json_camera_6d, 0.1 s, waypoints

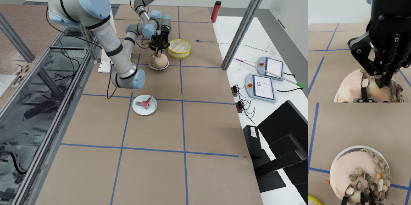R 22 -425 1329, 4 54 84, -99 13 -4, 12. L 64 -434 1350, -15 99 -7, -98 -14 10, 0. Camera 995, 0 -58 -82
{"right": {"position": [0.022, -0.425, 1.329], "rotation": [0.132, 0.831, -0.540, -0.990, 0.133, -0.038], "gripper": 0.012}, "left": {"position": [0.064, -0.434, 1.350], "rotation": [-0.092, -0.082, -0.992, -0.984, -0.143, 0.103], "gripper": 0.000}}

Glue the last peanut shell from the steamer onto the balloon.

{"right": {"position": [0.024, -0.423, 1.331], "rotation": [0.130, 0.830, -0.542, -0.991, 0.132, -0.036], "gripper": 0.000}, "left": {"position": [0.064, -0.434, 1.350], "rotation": [-0.088, -0.081, -0.993, -0.986, -0.136, 0.098], "gripper": 0.000}}
